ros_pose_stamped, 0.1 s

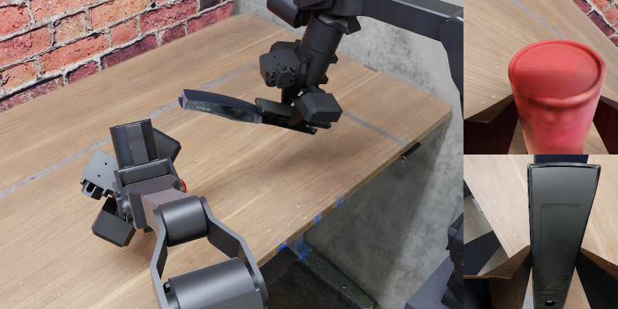R 380 -226 194, 21 14 -97, 88 -47 12, 33. L 496 41 122, 76 -31 -58, 14 -79 60, 55. Camera -78 359 724, 55 -53 -65, -69 -72 0
right_pose: {position: {x: 0.3795, y: -0.2265, z: 0.1940}, orientation: {x: -0.847, y: -0.516, z: -0.127, w: 0.007}}
right_gripper: {position: 0.0332}
left_pose: {position: {x: 0.4957, y: 0.0412, z: 0.1220}, orientation: {x: 0.867, y: 0.195, z: 0.377, w: 0.261}}
left_gripper: {position: 0.0546}

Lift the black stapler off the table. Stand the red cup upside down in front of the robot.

right_pose: {position: {x: 0.3763, y: -0.2153, z: 0.1991}, orientation: {x: -0.857, y: -0.498, z: -0.133, w: 0.015}}
right_gripper: {position: 0.0000}
left_pose: {position: {x: 0.4891, y: 0.0336, z: 0.1214}, orientation: {x: 0.873, y: 0.114, z: 0.410, w: 0.240}}
left_gripper: {position: 0.0142}
